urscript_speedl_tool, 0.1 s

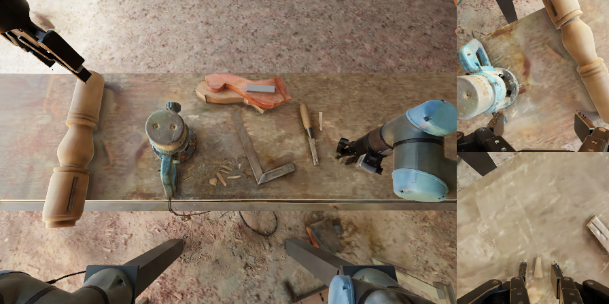R 410 643 166, 0 100 0, -84 0 54, 32. L -330 320 271, 0 100 -1, -91 0 42, 84. Camera 669, 0 96 28, 100 0 0

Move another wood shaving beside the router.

speedl(in_tool([-0.005, 0.002, 0.024, 0.00, 0.00, 0.00]), a=5) # right
rq_move(164) # right
speedl(in_tool([0.000, 0.000, 0.000, 0.00, 0.00, 0.00]), a=5) # left
rq_move(11) # left
